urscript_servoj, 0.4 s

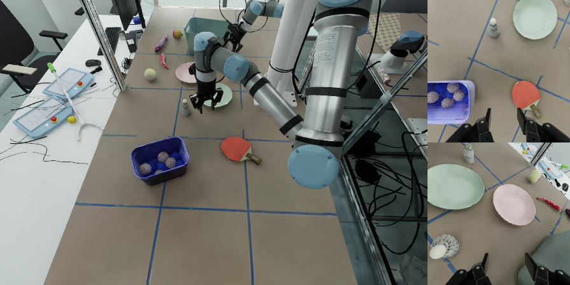R joints 6 -88 131 -81 63 36, 305 -222 155, 52 9 -85, 65 -68 32, 70. L joints -61 -94 -132 -71 -128 28, 407 457 297, 0 0 -100, -93 -38 0, 52. Camera 369 1119 988, 0 -58 -82, -100 -2 1
servoj([0.1035, -1.5332, 2.2820, -1.4063, 1.1029, 0.6268]) # right
rq_move(50) # right
servoj([-1.0571, -1.6415, -2.2976, -1.2378, -2.2351, 0.4855]) # left
rq_move(103) # left

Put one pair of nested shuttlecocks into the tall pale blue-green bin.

servoj([-0.2110, -1.7496, 2.0791, -0.8855, 0.7855, 1.0103]) # right
rq_move(51) # right
